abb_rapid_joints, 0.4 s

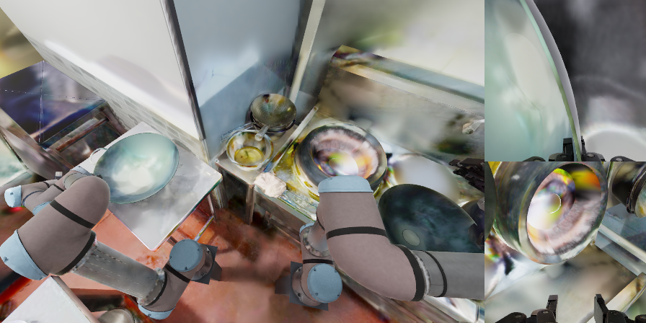R joints 7 -97 91 -75 -35 -48, 397 -629 468, 81 17 -56, 30 71 64, 38. L joints 161 -59 92 -124 -137 31, 272 851 138, 70 -23 -67, -38 68 -63, 6. Camera -82 24 1027, 55 10 -83, 18 -98 0
T_ROB_R: MoveAbsJ [7.0,-97.2,90.6,-75.3,-35.0,-47.9], vmax, fine, tool0;
T_ROB_R: g_MoveTo 38.0;
T_ROB_L: MoveAbsJ [161.1,-59.2,92.3,-123.7,-137.2,31.1], vmax, fine, tool0;
T_ROB_L: g_MoveTo 5.7;

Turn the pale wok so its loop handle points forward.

T_ROB_R: g_MoveTo 37.6;
T_ROB_L: MoveAbsJ [162.9,-64.4,103.4,-138.3,-136.4,19.1], vmax, fine, tool0;
T_ROB_L: g_MoveTo 0.2;
